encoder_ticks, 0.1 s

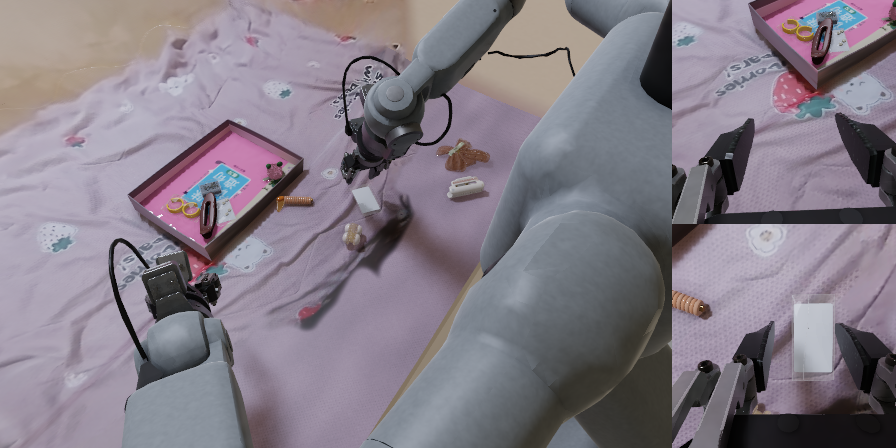R joints 19 53 -79 113 147 30 78, 425 -140 63, 28 -20 -94, -56 -83 0, 48. L joints -45 -5 110 -114 -77 8 -1, 478 281 139, 64 -37 -67, -50 -86 0, 60. Camera 18 476 858, 37 -49 -79, -79 -61 0
2261,2650,1144,3331,3718,2387,2938,48,1533,1989,3304,748,1172,2144,2035,60

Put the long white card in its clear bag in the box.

2258,2650,1146,3337,3720,2395,2942,49,1533,1989,3304,748,1172,2144,2035,60
